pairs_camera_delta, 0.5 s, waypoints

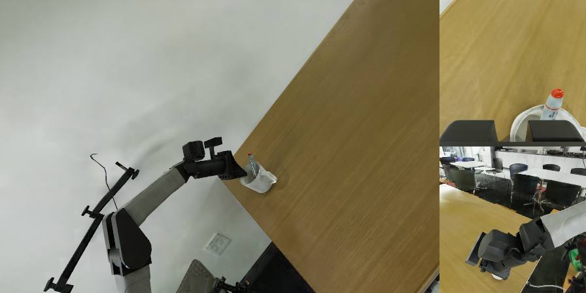R 89 104 772, 86 -9 50, 48 -14 -87, 6. Camera 547, -71 -54 -46

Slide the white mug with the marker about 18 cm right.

position x=+3 y=-23 z=-64 rotation rx=-0.7 ry=-1.1 rz=-0.9 grip=-6
